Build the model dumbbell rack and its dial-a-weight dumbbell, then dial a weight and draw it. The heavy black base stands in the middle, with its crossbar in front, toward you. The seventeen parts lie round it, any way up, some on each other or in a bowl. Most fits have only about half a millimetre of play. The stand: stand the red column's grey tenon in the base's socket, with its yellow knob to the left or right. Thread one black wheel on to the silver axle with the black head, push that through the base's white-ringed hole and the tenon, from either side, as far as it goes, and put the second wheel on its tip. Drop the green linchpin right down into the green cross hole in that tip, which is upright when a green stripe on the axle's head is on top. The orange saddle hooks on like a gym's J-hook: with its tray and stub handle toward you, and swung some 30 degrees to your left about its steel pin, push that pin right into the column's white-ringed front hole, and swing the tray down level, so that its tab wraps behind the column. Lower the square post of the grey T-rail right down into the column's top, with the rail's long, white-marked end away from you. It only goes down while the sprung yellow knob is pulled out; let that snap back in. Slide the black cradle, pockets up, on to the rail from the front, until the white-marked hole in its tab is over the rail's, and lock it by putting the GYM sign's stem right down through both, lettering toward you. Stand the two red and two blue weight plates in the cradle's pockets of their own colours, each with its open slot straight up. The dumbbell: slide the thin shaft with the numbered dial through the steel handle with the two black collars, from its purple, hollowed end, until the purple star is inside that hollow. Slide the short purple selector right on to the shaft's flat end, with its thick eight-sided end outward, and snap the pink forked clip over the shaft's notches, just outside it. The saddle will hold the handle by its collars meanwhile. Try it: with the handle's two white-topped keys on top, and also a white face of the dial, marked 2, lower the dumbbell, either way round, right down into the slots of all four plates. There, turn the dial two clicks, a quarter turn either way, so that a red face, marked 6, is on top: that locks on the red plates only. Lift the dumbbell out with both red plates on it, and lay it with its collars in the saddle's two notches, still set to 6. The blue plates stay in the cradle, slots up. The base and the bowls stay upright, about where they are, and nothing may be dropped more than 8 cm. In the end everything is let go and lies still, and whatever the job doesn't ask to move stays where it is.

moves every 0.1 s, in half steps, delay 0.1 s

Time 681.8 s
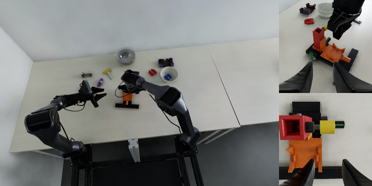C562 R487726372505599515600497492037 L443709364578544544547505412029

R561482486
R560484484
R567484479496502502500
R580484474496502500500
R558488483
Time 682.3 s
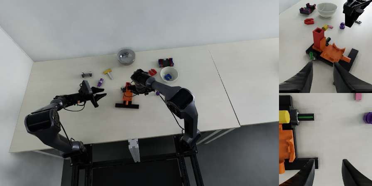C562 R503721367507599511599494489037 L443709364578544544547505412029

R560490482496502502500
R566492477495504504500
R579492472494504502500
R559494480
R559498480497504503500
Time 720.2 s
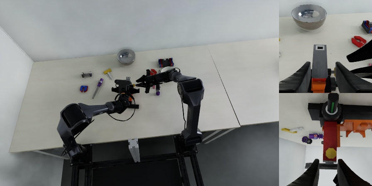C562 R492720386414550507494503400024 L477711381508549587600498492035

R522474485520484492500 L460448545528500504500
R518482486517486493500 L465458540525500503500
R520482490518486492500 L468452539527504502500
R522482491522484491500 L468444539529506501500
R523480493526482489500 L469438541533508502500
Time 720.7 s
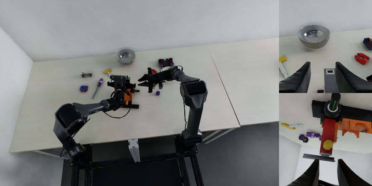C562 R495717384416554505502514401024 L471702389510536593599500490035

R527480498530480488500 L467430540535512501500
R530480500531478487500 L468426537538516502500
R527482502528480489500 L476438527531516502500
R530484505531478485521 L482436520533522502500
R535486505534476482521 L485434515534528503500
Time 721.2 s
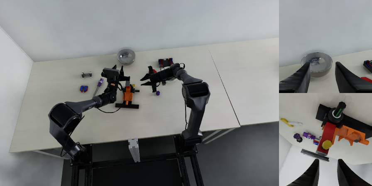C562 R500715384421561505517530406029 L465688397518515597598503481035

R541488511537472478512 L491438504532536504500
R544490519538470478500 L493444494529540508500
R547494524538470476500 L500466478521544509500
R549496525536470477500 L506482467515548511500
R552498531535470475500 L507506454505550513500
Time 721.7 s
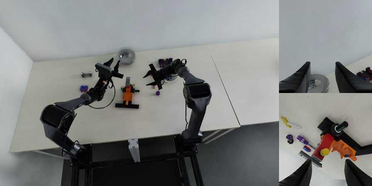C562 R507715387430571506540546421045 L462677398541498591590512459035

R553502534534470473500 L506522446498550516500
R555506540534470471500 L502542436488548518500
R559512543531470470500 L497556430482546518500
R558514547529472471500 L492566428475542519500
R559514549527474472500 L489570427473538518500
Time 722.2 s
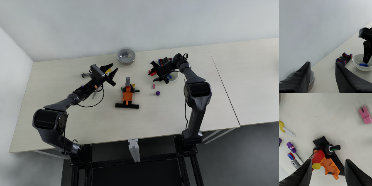C562 R516715395442581510563553443045 L460682389567509574572520433035

R546512539519480479500 L493556440477528514500
R547512541519480477500 L488558440476524514500
R549512545519480477500 L481560439474522515500
R548512543517480478500 L482558440473520513500
R549514545517480478500 L477562438471518514500
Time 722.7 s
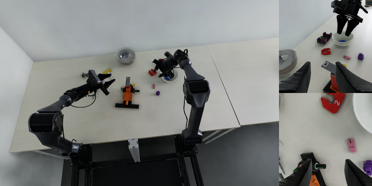C562 R525717405453587515579549462045 L455693378576528559556517419035

R552514548518480475500 L473564435469516515500
R549514547516480476500 L475560434471514514500
R556516553517480473500 L485542454477510507500
R561518559518478471500 L497522471487506501500
R555516551514482477500 L504510483492504497500
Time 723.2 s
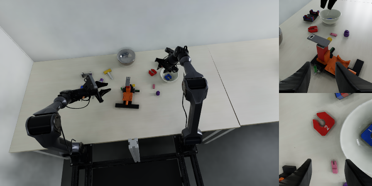C562 R534721416466592520591537480045 L449703368576545547548509413035

R557516554515480474500 L507506486494504496500
R559518560515480474500 L508506488494502496500
R555518555514482475500 L506506489494502496500
R560520556513482473500 L505506491
R561522555513482473500 L504504494
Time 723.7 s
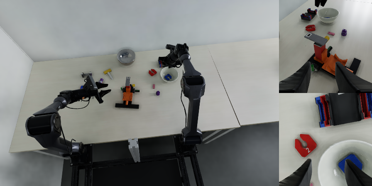C562 R543725427478594525597524496045 L450703367577544546548507412035

R560522556513482473500 L503502497
R546514537509488481500
R539512532507492484500
R536510530507492486500
R534508531507492486500
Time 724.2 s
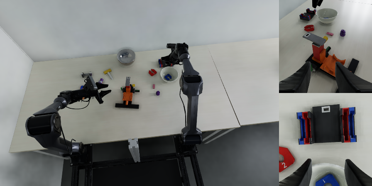C562 R549729435487595529599512505045 L450703367577544545548506412035

R534510525505492487500
R531508522504494490500
R527504517505496491500
R526504515503496492500
R526502515503496492500
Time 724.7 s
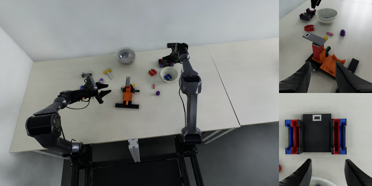C562 R553732439491595531599506510045 L450703367577544545548506412035

R527502517505496491500
R524502512503496492500
R519500509502498495500
R516496507
R514496503
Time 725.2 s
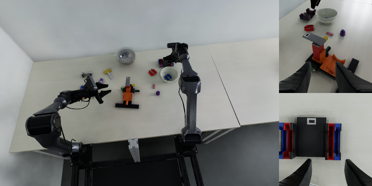C562 R555733441494594533599502512045 L450703367577544545548506412035

R513496501
R513496501
R512496502
R507496501
R503496501
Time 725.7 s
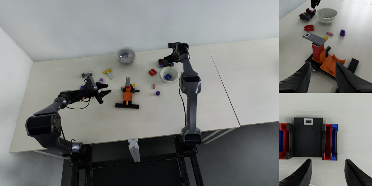C562 R556733442495594533599502512045 L450703367577544545548506412035

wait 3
R498514505
R495530509
R494538511502498499500
R493536509
R494532511
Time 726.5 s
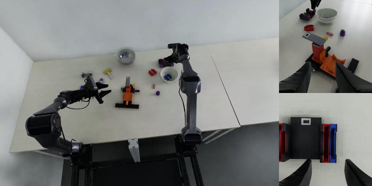C562 R557736442495594533599501512045 L450703367577544545548506412035

R492530507
R492532506
R492524506
R492522506
R492522507
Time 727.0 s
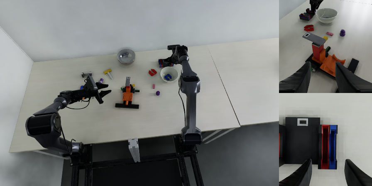C562 R557740443495594533599501512045 L450703367577544545548506412035

R490522508
R490520508
R490514508
R490510508
R490506506
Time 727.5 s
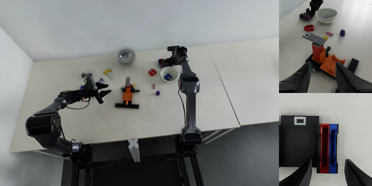C562 R557743444495594533599501512045 L450703367577544545548506412035

R492504506
R492504506
R491504504
R493504503
R494504502
R496504500
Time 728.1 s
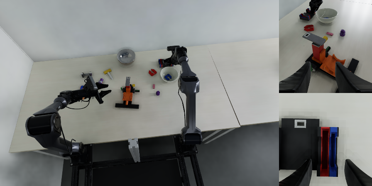C562 R557743445495594534599501512045 L450703367577544545548506412035

R499504498
hold
hold
hold
R499502498500500500460
R499502498500500500460
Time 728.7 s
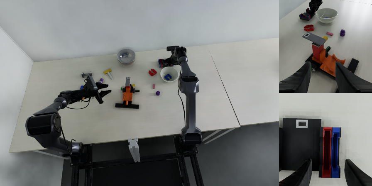C562 R556744445495594534599501513038 L450703367577544545548506412035

R500502500500500500469
R499500498497500499474
R499500498498500501474
R499500498498500501474
hold
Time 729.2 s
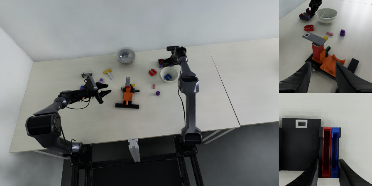C562 R556744445495594534599501513026 L450703367577544545548506412035

hold
hold
hold
R502484499
R504468498500502500490
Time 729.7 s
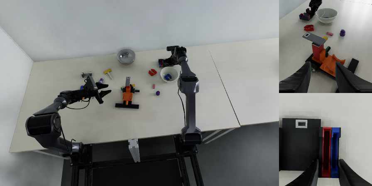C562 R556744445495594534599501513026 L450703367577544545548506412035

R504456498
R503444503
R471420486504502500490
R438400465504504500490
R415394446503506501490
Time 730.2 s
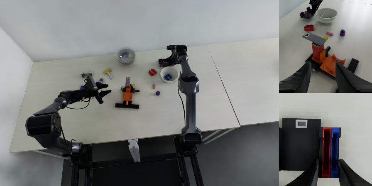C562 R554736441496595530599501512026 L450703367577544545548506412035

R402400434503506503490
R417420435502506504490
R434434440501506502490
R448442448503508501490
R470456465503506501490
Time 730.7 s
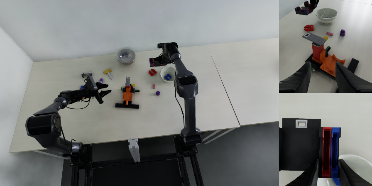C562 R536721428495596529599502511026 L450703367577544545548506412035

R467458462504506500490
R462458455504506500490
R455452447504508500490
R463458463505506502490
R463460461505504502490
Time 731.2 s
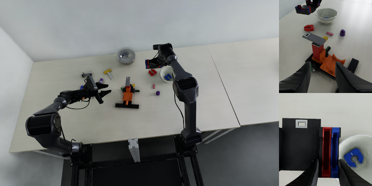C562 R528716419497596529600501508026 L450703367577544545548506412035

R461462451505506502490
R457460442503508503490
R465466458505506502490
R465468456505506502490
R462470449505506502490
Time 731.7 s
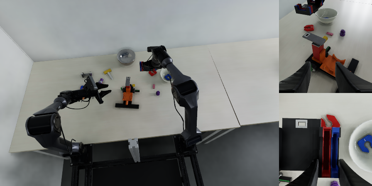C562 R519710409496596529600502506026 L450703367577544545548506412035

R457468438505508502490
R467472455505506502490
R466474454505506502490
R463478448505506502490
R457478438505508502490
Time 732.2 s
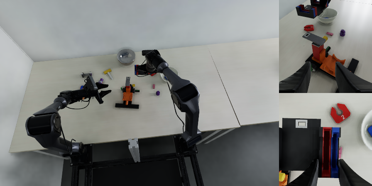C562 R511707398497595530600502503026 L450703367577544545548506412035

R468480453505506502490
R465484452506506504490
R463488448506508504490
R455490438506510504490
R465488456506506504490
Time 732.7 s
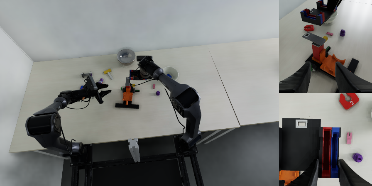C562 R503706387498595531600502500026 L450703367577544545548506412035

R463494457505506502490
R461500451505506502490
R455506443505508502490
R467502455503506503490
R471506462504506500490
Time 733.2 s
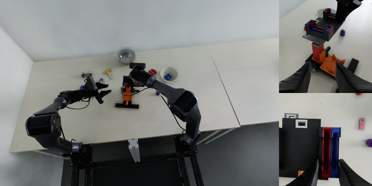C562 R493707376499595532600502497026 L450703367577544545548506412035

R476510469504506500490
R479514470504508498490
R478516472502506499490
R483516479
R489514483
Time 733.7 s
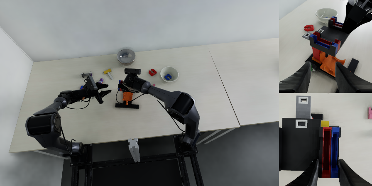C562 R487709369499594534600503495026 L450703367577544545548506412035

R492512486501502497490
R496510491
R503512501
R506512508
R508514514
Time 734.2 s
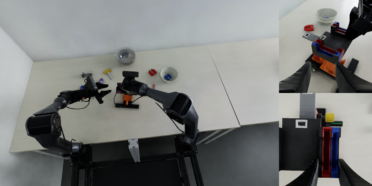C562 R484711366500594533600502495026 L450703367577544545548506412035

R506514515
R506510515
R505506513
R505502511
R505502511
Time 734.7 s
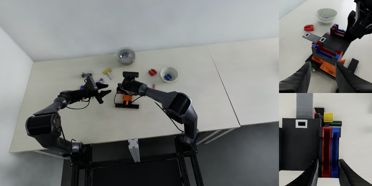C562 R485713367501594533600501494026 L450703367578544545548506412035

R505502511
R503500507
R500500504
R499498503
hold
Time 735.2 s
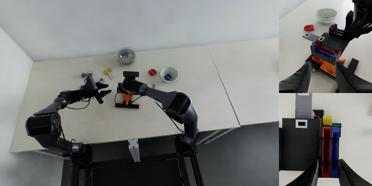C562 R485713368501594534600501494026 L450703367578544545548506412035

hold
R502504506504502500490
R502508510507500501490
R501508508
R500504506
R500500506
R500498506
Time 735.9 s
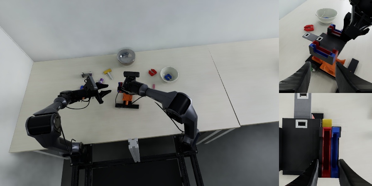C562 R486715369501593537600502494026 L450703367578544545548506412035

R500498506
R500498506
R499498509
R497498510
R497498510
